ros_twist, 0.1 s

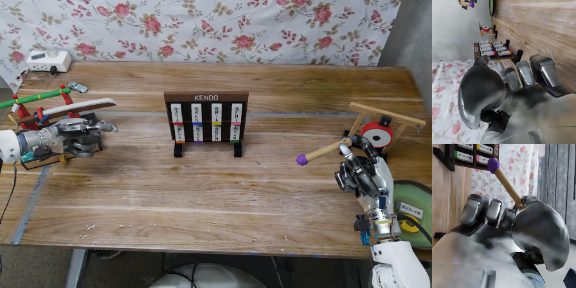R 438 -308 298, 55 56 62, -83 40 38, 17, tips 32 -145 243, 32 -171 242, 29 -143 144, 51 -138 138, 63 -148 117. L 554 236 199, -12 -99 -2, 59 -6 -80, 27, tips -44 150 229, -41 187 228, -14 157 133, 6 160 130, 24 168 117. Camera 32 -28 877, 57 0 -82, -1 -100 0

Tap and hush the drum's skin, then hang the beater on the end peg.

right_twist: {linear: {x: 0.017, y: -0.137, z: -0.028}, angular: {x: -0.04, y: 0.13, z: -0.62}}
right_gripper: {position: 0.000}
right_thumb: {thumb_x: 0.000, thumb_y: 0.000, thumb_z: 0.000}
right_index: {index_x: 0.000, index_y: 0.000, index_z: 0.000}
right_middle: {middle_x: 0.000, middle_y: 0.000, middle_z: 0.000}
right_ring: {ring_x: 0.000, ring_y: 0.000, ring_z: 0.000}
right_little: {little_x: 0.000, little_y: 0.000, little_z: 0.000}
left_twist: {linear: {x: 0.065, y: 0.102, z: -0.016}, angular: {x: 0.20, y: -0.15, z: 0.24}}
left_gripper: {position: 0.030}
left_thumb: {thumb_x: 0.000, thumb_y: 0.000, thumb_z: 0.000}
left_index: {index_x: 0.000, index_y: 0.000, index_z: 0.000}
left_middle: {middle_x: 0.000, middle_y: 0.000, middle_z: 0.000}
left_ring: {ring_x: 0.000, ring_y: 0.000, ring_z: 0.000}
left_little: {little_x: 0.000, little_y: 0.000, little_z: 0.000}
